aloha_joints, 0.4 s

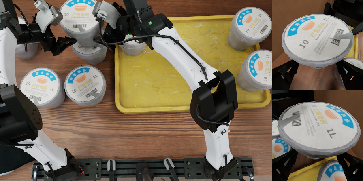R joints 32 124 112 -28 -32 -28, 452 133 224, 28 79 -54, 95 -29 6, 94. L joints 16 111 98 -59 54 68, 442 246 228, 42 -72 -55, -87 -50 0, 94. Camera 19 16 897, 30 1 -95, -1 -100 -1
[0.285, 1.943, 1.706, -1.023, 0.949, 1.192, 1.00, 0.562, 2.169, 1.947, -0.484, -0.552, -0.491, 1.00]

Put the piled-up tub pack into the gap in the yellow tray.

[0.254, 1.904, 1.801, -1.122, 0.973, 1.168, 1.00, 0.578, 2.158, 2.060, -0.598, -0.597, -0.488, 1.00]
